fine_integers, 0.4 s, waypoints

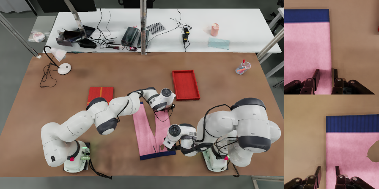R 73 -223 21, 2 -14 -99, -14 98 -14, 31. L 324 -194 19, 1 -14 -99, 14 -98 14, 31. Camera -145 21 1271, 45 0 -89, -1 -100 0
7275,-22323,2131,-2244,31169,-2190,3088,32425,-19444,1902,29935,2115,-11,3141

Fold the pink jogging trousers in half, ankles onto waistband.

7302,-22217,2147,-2225,31168,-2188,0,32529,-19637,1969,29936,2105,19,0
